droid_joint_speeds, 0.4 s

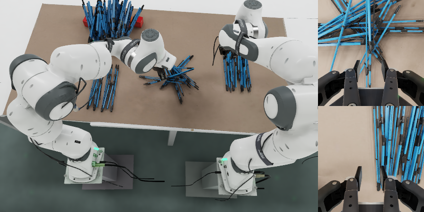R joints 3 -2 5 -126 -1 123 10, 513 -326 122, 0 0 -100, -1 -100 0, 34. L joints -14 2 -34 -130 -4 141 29, 398 18 82, 5 -14 -99, -94 -33 0, 42. Camera -188 -4 1097, 38 2 -93, 7 -100 0

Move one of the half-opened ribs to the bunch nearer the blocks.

[0.03, -0.01, -0.03, -0.01, 0.00, 0.01, 0.00, 0.61, -0.02, 0.13, 0.01, -0.02, 0.12, 0.13, -0.09, 0.53]
